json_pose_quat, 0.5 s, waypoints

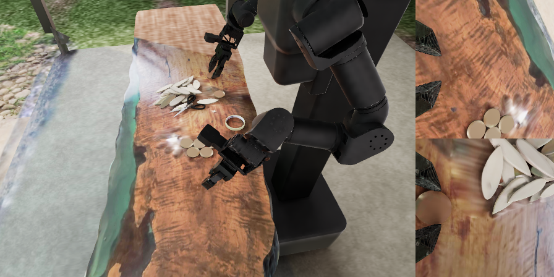R 138 -456 8, 43 4 -90, 9 -100 0, 53. L 279 252 113, 37 -31 -88, -64 -77 0, 40. Camera 371 778 917, -11 -65 -75, -99 17 0
{"right": {"position": [0.138, -0.456, 0.008], "rotation": [0.012, -0.974, -0.044, -0.221], "gripper": 0.053}, "left": {"position": [0.279, 0.252, 0.113], "rotation": [0.083, 0.910, -0.332, 0.235], "gripper": 0.040}}

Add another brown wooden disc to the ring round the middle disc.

{"right": {"position": [0.144, -0.260, 0.023], "rotation": [0.022, -0.970, -0.096, -0.222], "gripper": 0.048}, "left": {"rotation": [0.084, 0.910, -0.332, 0.235]}}
